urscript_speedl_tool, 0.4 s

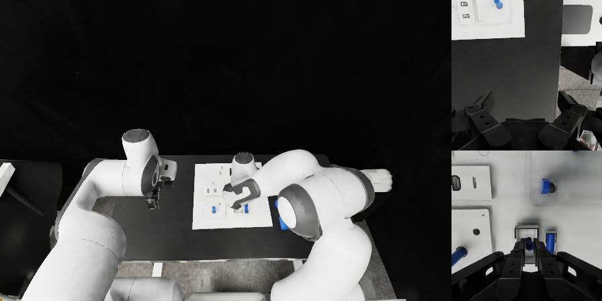R 86 1022 561, 1 100 1, 100 -1 4, 11. L -234 786 438, -1 100 -2, 1 -2 -100, 85. Camera 1093, 2 76 65, 100 -2 0

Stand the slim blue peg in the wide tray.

speedl(in_tool([0.000, -0.003, -0.001, 0.00, 0.00, 0.00]), a=5) # right
rq_move(255) # right
speedl(in_tool([0.000, 0.000, 0.000, 0.00, 0.00, 0.00]), a=5) # left
rq_move(0) # left
